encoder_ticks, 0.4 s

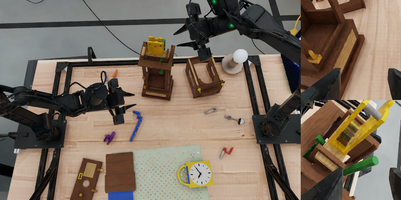R joints -40 92 100 -47 -27 -58, 227 -78 360, 10 82 -56, 83 24 51, 34. L joints 17 81 24 30 -1 18, 114 103 122, 28 -84 -46, -95 -15 -29, 36. Camera -287 1 1009, 41 3 -91, -1 -100 -4
1588,3096,3186,1518,1737,1384,34,2243,2968,2321,2384,2041,2256,36

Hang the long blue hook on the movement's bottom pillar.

1588,3096,3186,1518,1737,1384,34,2372,3015,2356,2243,2296,2394,34
